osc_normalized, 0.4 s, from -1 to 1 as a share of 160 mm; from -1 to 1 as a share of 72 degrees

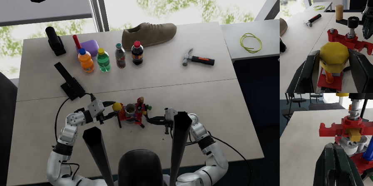R 284 -47 144, 12 99 -12, 99 -12 2, 0. L 329 92 208, 36 -90 -25, -93 -35 -11, 36. Camera -27 12 1047, 44 -3 -90, -8 -100 -1

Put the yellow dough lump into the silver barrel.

[0.014, 0.069, 0.003, 0.004, 0.000, 0.027, 1.00, 0.163, -0.270, -0.024, -0.020, 0.044, -0.116, 0.19]
